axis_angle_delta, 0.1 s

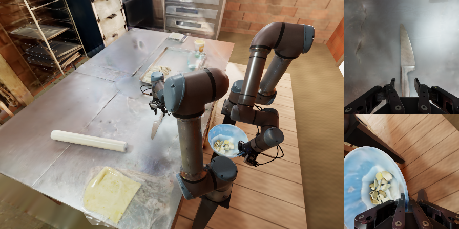R -92 75 24, 25 -17 -95, -79 53 -31, 6. L 465 -20 60, -1 1 -100, 100 6 -1, 50. Camera 77 727 949, 25 -63 -73, -93 -37 0

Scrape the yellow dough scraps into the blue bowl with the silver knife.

right position: 3.2 -1.0 8.7; rotation: 0.75 0.65 -0.15 0.2; gripper: 0.0
left position: -0.3 7.6 7.5; rotation: 0.00 0.00 1.00 7.0; gripper: 5.0
